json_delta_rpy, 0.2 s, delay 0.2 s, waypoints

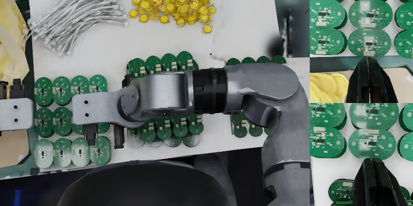R 181 73 25, -4 42 -91, 100 3 -3, 0. L 184 218 31, 2 -44 -90, -100 -2 -2, 0. Camera 100 -2 726, 15 -1 -99, -6 -100 0

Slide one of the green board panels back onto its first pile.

{"right": {"position": {"x": 1.2, "y": -4.7, "z": 17.1}, "rotation": {"roll": -0.7, "pitch": -1.4, "yaw": 0.7}}, "left": {"position": {"x": -6.5, "y": 10.4, "z": 11.8}, "rotation": {"roll": 1.7, "pitch": 1.5, "yaw": 1.6}}}
